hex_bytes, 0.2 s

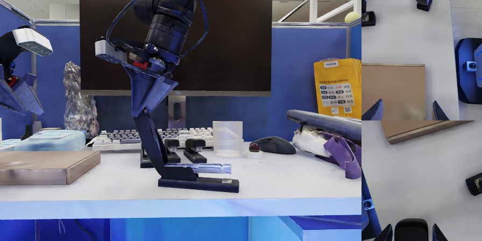R -63 -2 391, -35 93 8, 24 0 97, 38. L -247 -1 389, 70 71 1, 3 -2 -100, 46. Camera 117, 0 4 100, 100 0 0

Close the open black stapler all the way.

8007FF7FA7F8809804FFF8008008008008008007A6
